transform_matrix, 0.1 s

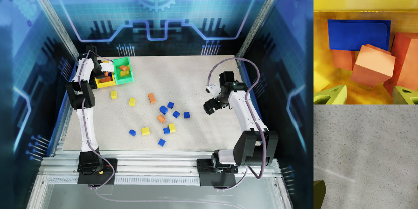R 279 -311 150, 25 -1 -97, 46 -88 12, 88. L 582 370 64, 38 4 -92, -90 -21 -38, 41. Camera -159 -27 943, 49 3 -87, 1 -100 -3
right matrix: 0.853 0.460 0.245 0.279 0.476 -0.880 -0.006 -0.311 0.213 0.122 -0.969 0.150; gripper: 0.088
left matrix: 0.211 -0.899 0.384 0.582 -0.976 -0.214 0.036 0.370 0.050 -0.382 -0.923 0.064; gripper: 0.041

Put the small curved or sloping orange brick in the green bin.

right matrix: 0.854 0.459 0.246 0.279 0.475 -0.880 -0.006 -0.311 0.214 0.122 -0.969 0.150
left matrix: 0.205 -0.896 0.395 0.570 -0.977 -0.215 0.019 0.363 0.068 -0.389 -0.919 0.105
